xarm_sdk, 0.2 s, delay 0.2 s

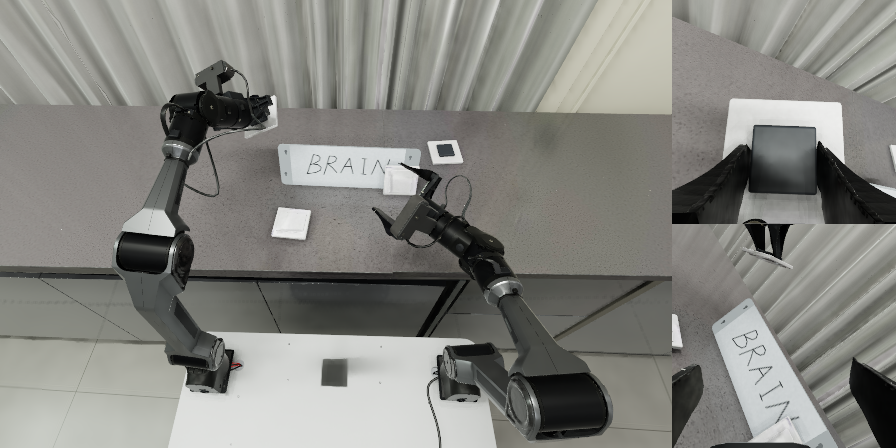R 287 -111 202, 72 69 -8, 54 -48 69, 97. L 474 187 228, 71 -25 -66, 6 -91 41, 44. Camera -176 -23 785, 54 3 -84, 3 -100 -1
right.set_servo_cartesian([286.5, -111.4, 202.2, 96.6, -45.9, 128.8])
right.set_gripper_position(846)
left.set_servo_cartesian([474.1, 186.5, 228.1, 147.9, -39.0, 25.5])
left.set_gripper_position(381)

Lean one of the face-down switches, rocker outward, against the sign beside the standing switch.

right.set_servo_cartesian([263.5, -62.9, 182.4, 100.8, -46.7, 137.9])
right.set_gripper_position(850)
left.set_servo_cartesian([384.5, 68.4, 180.4, 131.8, 0.9, 34.9])
left.set_gripper_position(0)
